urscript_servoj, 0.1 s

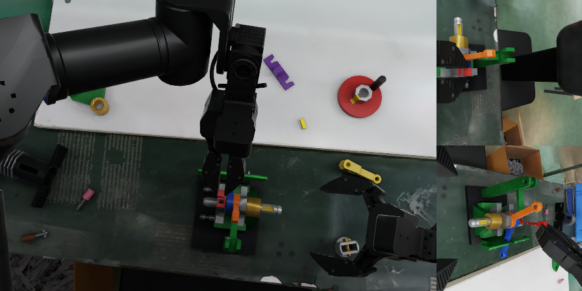R joints 46 -48 -29 -154 -14 36 68, 230 -155 114, 7 70 -71, 99 -10 0, 108. L joints -101 14 -118 -79 44 -40 -90, 276 9 156, -61 1 -79, 7 100 -4, 11. Camera 203 9 893, 18 2 -98, 9 -100 0
servoj([0.7966, -0.8345, -0.4979, -2.6914, -0.2513, 0.6333, 1.1866]) # right
rq_move(0) # right
servoj([-1.7594, 0.2495, -2.0657, -1.3749, 0.7613, -0.6996, -1.5640]) # left
rq_move(228) # left

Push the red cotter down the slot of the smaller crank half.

servoj([-1.7763, 0.2522, -2.0893, -1.4042, 0.7569, -0.6850, -1.5336]) # left
rq_move(255) # left
